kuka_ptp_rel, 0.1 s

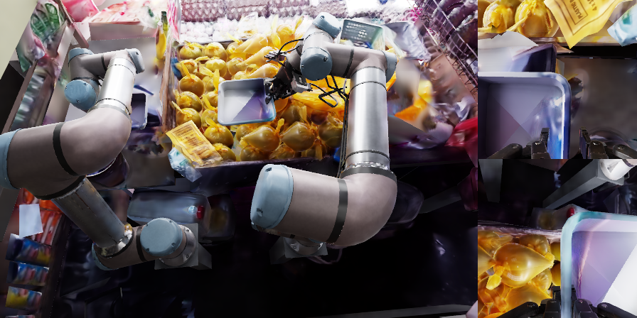R joints 72 -101 102 -81 -67 -22, 429 -143 321, -2 42 -91, -3 91 42, 11. L joints 98 -71 88 56 92 -265, 471 446 177, 30 2 -95, -95 -6 -30, 37. Camera -158 11 1025, 45 -3 -89, -8 -100 -1

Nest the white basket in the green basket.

R: GRIP(0.0)
L: PTP_REL {A1 -0.06, A2 0.54, A3 0.52, A4 -1.29, A5 0.06, A6 0.08}
L: GRIP(37.2)
